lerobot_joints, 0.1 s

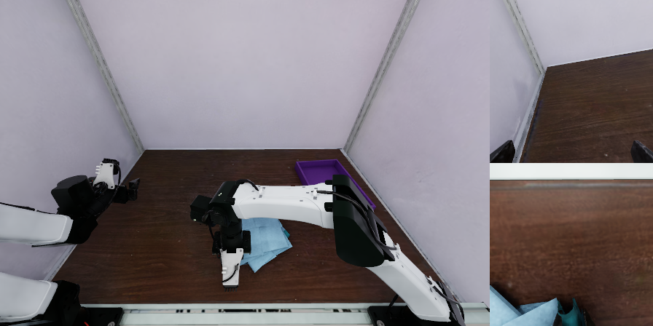R joints 69 141 122 -74 -7 -112, 145 35 23, -15 -2 -99, -1 100 -1, 15. L joints 7 83 17 52 5 12, 375 436 130, 97 4 -24, 0 -98 -18, 94. Camera -79 3 575, 78 0 -63, 0 -100 0
{"right_j1.pos": 69.1, "right_j2.pos": 140.9, "right_j3.pos": 121.5, "right_j4.pos": -74.2, "right_j5.pos": -7.4, "right_j6.pos": -111.7, "right_grip.pos": 16, "left_j1.pos": 7.3, "left_j2.pos": 82.5, "left_j3.pos": 16.8, "left_j4.pos": 52.2, "left_j5.pos": 4.5, "left_j6.pos": 11.5, "left_grip.pos": 100}

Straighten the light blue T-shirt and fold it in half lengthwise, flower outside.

{"right_j1.pos": 68.9, "right_j2.pos": 141.0, "right_j3.pos": 123.0, "right_j4.pos": -75.2, "right_j5.pos": -7.0, "right_j6.pos": -111.3, "right_grip.pos": 0, "left_j1.pos": 7.3, "left_j2.pos": 82.5, "left_j3.pos": 16.8, "left_j4.pos": 52.2, "left_j5.pos": 4.5, "left_j6.pos": 11.5, "left_grip.pos": 100}
